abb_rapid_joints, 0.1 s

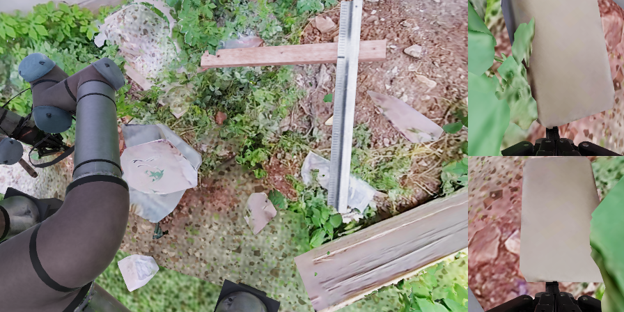R joints 136 -37 67 -101 -85 92, 368 221 61, -29 -17 -94, 67 66 -33, 0. L joints 97 -55 149 -166 -124 -114, 240 394 -3, -20 -58 -79, -74 -44 51, 0. Camera 405 -364 955, 1 18 -98, 33 -93 -17
T_ROB_R: MoveAbsJ [135.5,-37.2,67.3,-101.4,-84.6,91.6], vmax, fine, tool0;
T_ROB_R: g_MoveTo 0.3;
T_ROB_L: MoveAbsJ [97.1,-54.6,148.9,-165.8,-123.9,-114.3], vmax, fine, tool0;
T_ROB_L: g_MoveTo 0.0;

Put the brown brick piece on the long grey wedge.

T_ROB_R: MoveAbsJ [135.7,-38.2,66.9,-99.9,-84.3,91.7], vmax, fine, tool0;
T_ROB_R: g_MoveTo 0.0;
T_ROB_L: MoveAbsJ [96.9,-58.7,149.2,-162.3,-124.2,-114.4], vmax, fine, tool0;
T_ROB_L: g_MoveTo 0.2;
